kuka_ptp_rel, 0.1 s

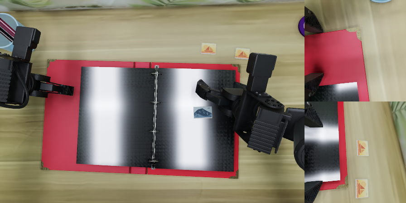R joints 1 -30 14 -114 -86 54 -52, 397 -162 17, 45 20 -87, -4 -97 -24, 100. L joints -42 52 -51 -82 111 74 45, 386 300 5, 2 -8 -100, -16 -98 7, 81. Camera 308 -8 720, 6 4 -100, 0 -100 -4

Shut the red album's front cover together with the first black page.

R: PTP_REL {A1 -0.09, A2 0.30, A3 0.26, A4 0.04, A5 0.12, A6 -0.04, A7 -0.19}
R: GRIP(99.6)
L: PTP_REL {A1 -0.07, A2 -0.31, A3 -0.09, A4 -0.05, A5 0.83, A6 -0.11, A7 1.02}
L: GRIP(79.8)
